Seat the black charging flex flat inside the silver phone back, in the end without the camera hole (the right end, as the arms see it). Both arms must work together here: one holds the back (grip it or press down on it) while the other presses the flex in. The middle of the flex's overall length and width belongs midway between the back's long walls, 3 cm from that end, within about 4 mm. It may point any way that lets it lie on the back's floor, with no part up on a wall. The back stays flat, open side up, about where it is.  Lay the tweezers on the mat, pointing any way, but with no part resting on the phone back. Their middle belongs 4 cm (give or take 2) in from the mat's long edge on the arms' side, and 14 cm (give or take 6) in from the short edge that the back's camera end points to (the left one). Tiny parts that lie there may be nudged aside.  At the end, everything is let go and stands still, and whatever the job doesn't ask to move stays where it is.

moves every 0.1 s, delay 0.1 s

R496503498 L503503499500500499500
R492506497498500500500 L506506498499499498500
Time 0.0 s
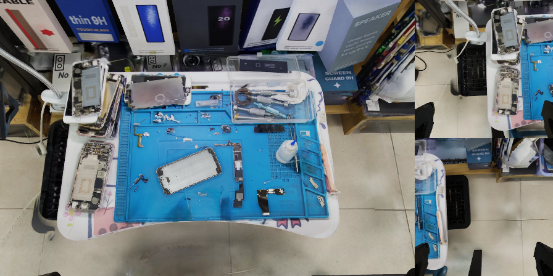C571 R600612302501589545600500498090 L423609299499589546600502498090

R482514492496500500493 L515514496499498494488
R472518489496500500493 L523519494499498491488
R478514490497501500500 L520514495500498492493
R479513490498502499492 L523513496501497490487
R478514491497503499492 L527515498502496488487
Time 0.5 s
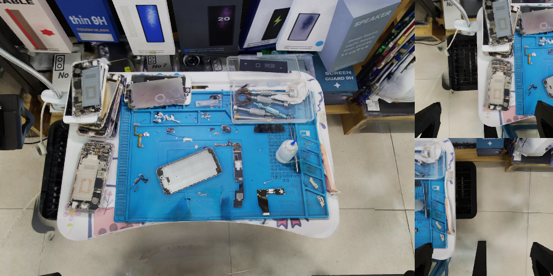C571 R591619298498592538600501502082 L427616297503591542600497499075

R471520487495502499500 L533521495500496486493
R469521487495503500492 L535522495500495485486
R470521487496504499493 L535521496501495485486
R471521487496504499500 L535522496501494484492
R470521488496504499492 L536522496500494484486
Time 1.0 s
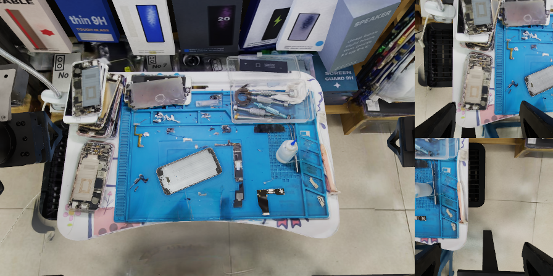C571 R578628292498596529600500505069 L438627294513591539599485503053

R471521488496505499492 L536521497500494483486
R470523489496505500495 L536521498500494483492
R470525489495505499492 L535521497500494483486
R470526490494505499492 L536520497501494483486
R469525490494505499500 L536520498501494483492
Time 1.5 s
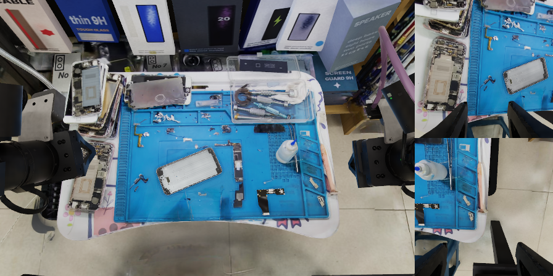C571 R566637286499598521600500506058 L449638291524590537595471509033

R469526489494505499492 L536519498500494483486
R468526488494504500493 L536519499500494483486
R468526488494504500500 L536519499500494483493
R467526488494503500492 L534519500500494483488
R465526487493503501492 L532517502500494483488
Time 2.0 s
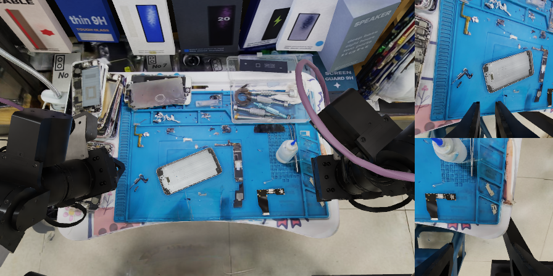C571 R552648280501599511600498507046 L463651287537586535589456515008

R465526486493503501495 L531516504501494483500
R467528486493503501494 L530517505502496487500
R468530487493503500494 L528519506502498490500
R474527489493503500500 L523515508502498493500
R478527492496503500500 L519515510502498495500
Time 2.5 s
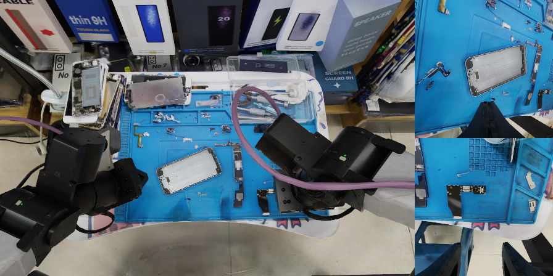C571 R538659276501600503600498507034 L472661286546582535582446519000

R483524494498502501500 L515513510503498496500
R486522495 L513514509503498498500
R489518496 L509511507503498498500
R491515498 L508508507503498498500
R494514497 L507507507502498498500
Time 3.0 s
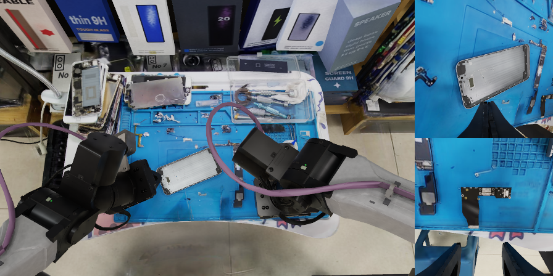C571 R532668274500600501600500506034 L477667288548580536580444519000

R496513497 L507507505
R497513496 L506507504
R497512496 L505507503
R499509496 L504505502
R499509495 L504506501
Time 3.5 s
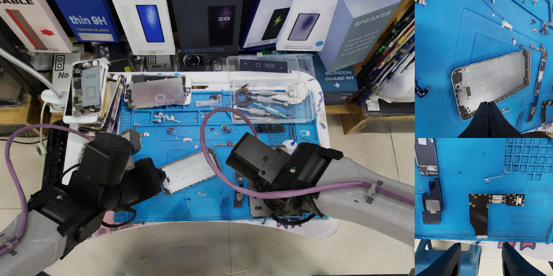C571 R530672275499600502600500505034 L479670289548579537579443520000

R499509495 L504506501
R500509495 L503506500
R501507495498501498500 L502504500
R502505495 L501502500
R503503495
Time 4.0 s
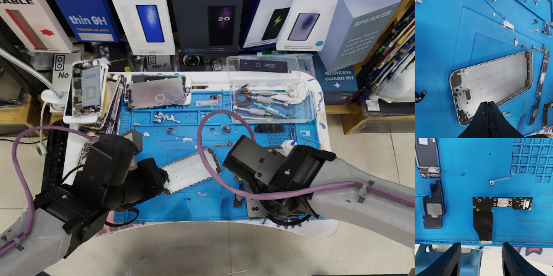C571 R529674275499600502600501505034 L480671290548579538579442520000

R503504495498500497500 L501502499
R503503495498500497500 L501502499
R503503495498500497500 L501502499
R503503495 L501502499
R503502495 L501502499
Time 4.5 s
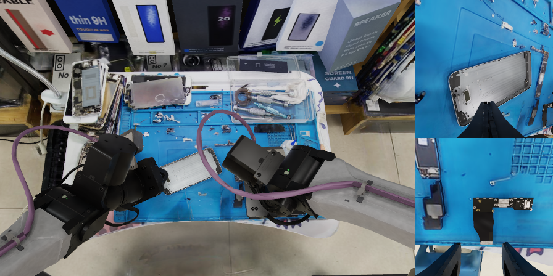C571 R528674275499600502600501505034 L480671290548579538579442520000

R503502495 L501502499
R503502495 L500502499
R503502495
R503502495
R504502496
R504501497
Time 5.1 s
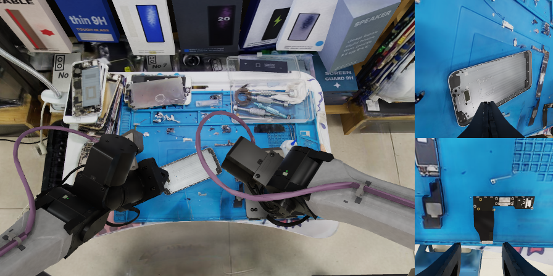C571 R528674274500600501600500505034 L480671290548579538579442520000

R503501498
R502500499
R502500499
R502500499
R502500499
R502500499
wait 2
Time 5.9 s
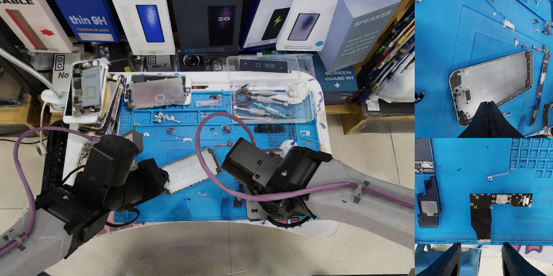C571 R529674274501600501600499505034 L480672290548579538579442520000

hold
hold
R500503501
R499506501
R499506501
R499507502
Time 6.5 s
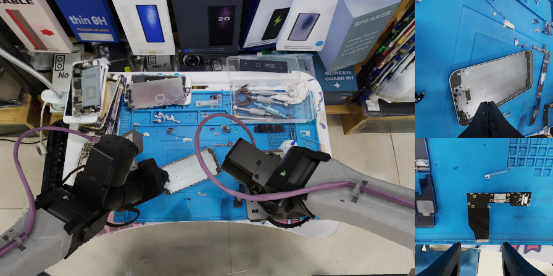C571 R530675273502600500600498505034 L480672290548579538579442520000

R498508502
R499509502
R499510502
R498510503
R498509503
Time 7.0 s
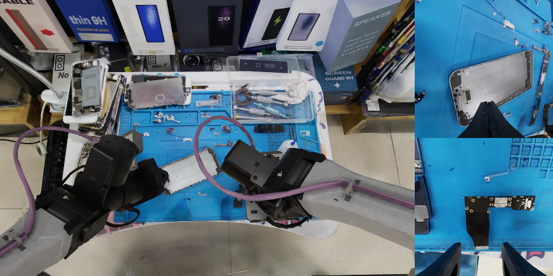C571 R530678273503600499600497505034 L480672290548579538579442520000

R498510503
R498510503
R498508503
R498509503
R499509502
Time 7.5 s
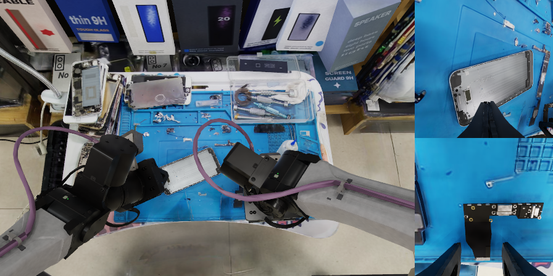C571 R529681273503600499600497505034 L480672290548579538579442520000

R499508502
R500500500500500500500
R500500500
R499499501
hold
R499499501500500501495 L500500500500500500507
R499499501500500501495
R499499501500500501494
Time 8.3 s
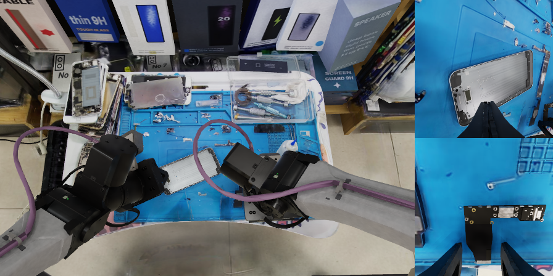C571 R529681273502600499600498505032 L480672290548579538579442520000

R499499501500500501494
R499499501500500501494
R499499501500500501494
R499499501501500500494
R499499501501500500494
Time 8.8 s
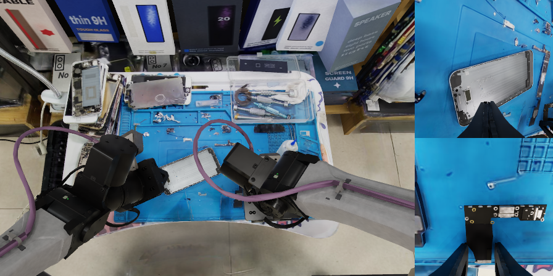C571 R529681273502600499600498505021 L480672290548579538579442520000

R499499501501500500494
R499499501501500500494
R499499501501500500494
R499499501501500500495
R499499501501500500495
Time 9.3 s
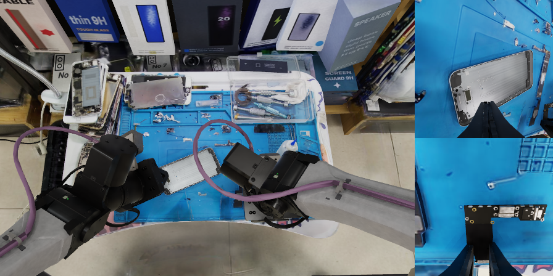C571 R529681273502600499600498505012 L480672290548579538579442520000

R499499501501500500495
R499499501501500500495
R499495501501500500507 L501502500
R499490501 L501505500
R498477502 L502508501500501500500
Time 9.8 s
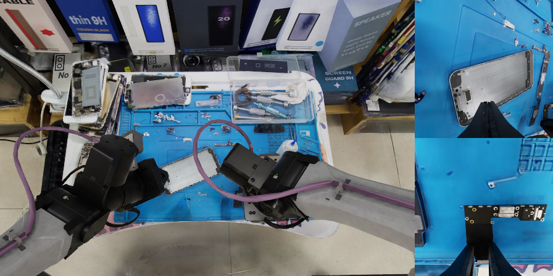C571 R529681273503600499600498505012 L480672290548579538579442520000

R498465503 L502511501
R487464509501495502500 L503510502
R478469513502491502500 L503509503
R470484517501487501500 L504505503
R468499517500484499500 L504504503
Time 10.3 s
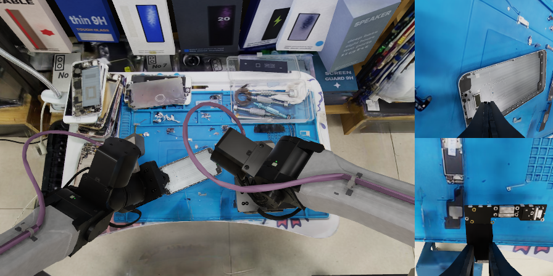C571 R522670277498600502600501508012 L480677289547580537580443521000

R471509515500484498500 L503502502
R470509516500483498500 L503503502
R468506518501483500500 L502504501
R469504518502485501500 L502504500
R474505515501486500500 L502504500
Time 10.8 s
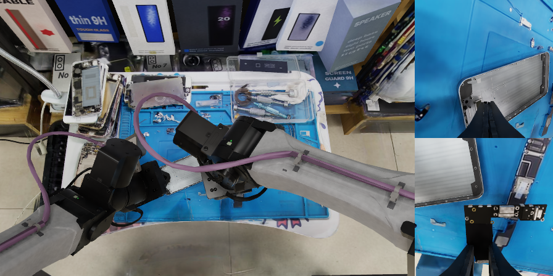C571 R510671284498600502597502524012 L480678290548579538579442520000

R480505511501487499500 L502503500
R482504510501489499500 L502503501
R487504507500491499500 L502502500
R490504506500492499500 L501502499
R491504505500493499500 L501503499
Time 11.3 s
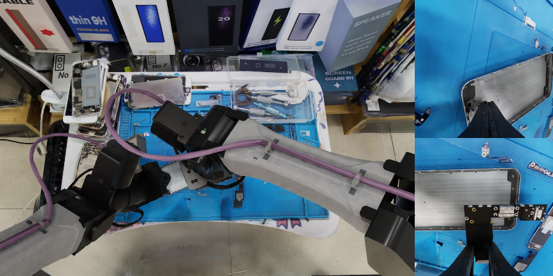C571 R499672289495600504593503536012 L480679290548579538579442520000

R492504504500493499500 L500503498
R492504504500494499500 L500503499
R493504504500495499500 L500502499
R493504504500495499500 L499503498
R493504504500495500500 L498505497
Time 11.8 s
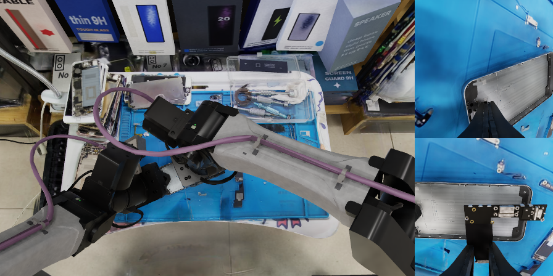C571 R496673291495600504591503541012 L480680290548579538579442520000

R495504502500496500500 L498505498
R498504501500497499500 L498505497
R499504500 L498504497
R499504501 L498505496
R499504501 L498505496
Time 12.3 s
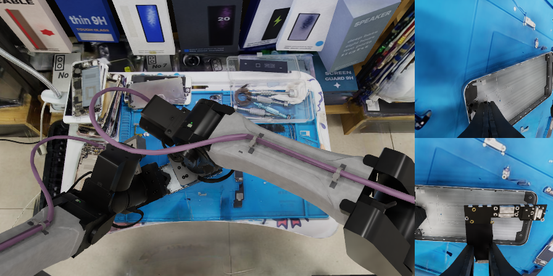C571 R495673292495600504590503543012 L480680290549578539579441519000

R499504501 L498505496
R499503501 L498505496
R499503501 L498505496
R499503501 L498505496
R498503501 L498505496
R498503501 L498505496
R499503501 L498505496
R500503501 L498505496
R500503501 L498504496
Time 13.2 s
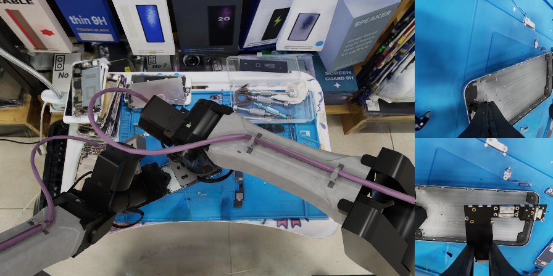C571 R495673292495600504590503544012 L480680290549578539578441519000

R500503501 L498504495498502502500
R500503501 L498504495498502502500
R500503501 L498504495
R500503501 L498504495
R500502501 L498504495
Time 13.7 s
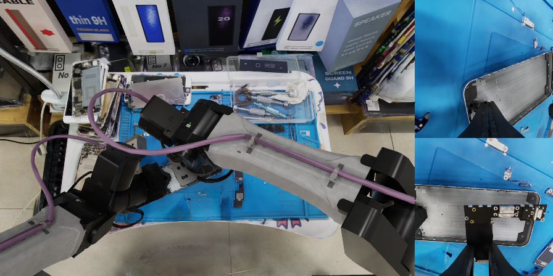C571 R495673292495600504590502544012 L480680290549578540579441518000

L498504495
L498504495
L498504495
L498504495
L498503496
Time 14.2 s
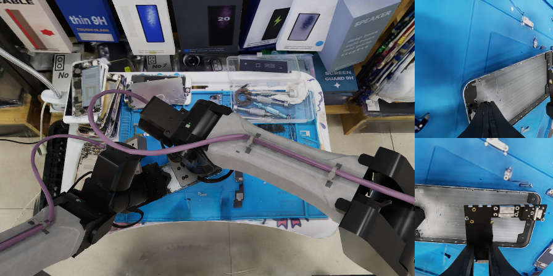C571 R495674292496600504589502545012 L480680290549578539579441517000

L498503496
L499503496
L499503496
R500502501 L498503496
R500503502501500499500 L498503497
R500504503 L498503496
R500505504502500499500 L499503496
R501506502501500498500 L499503496
R501507501 L498503496
R501508500500500498500 L498503496
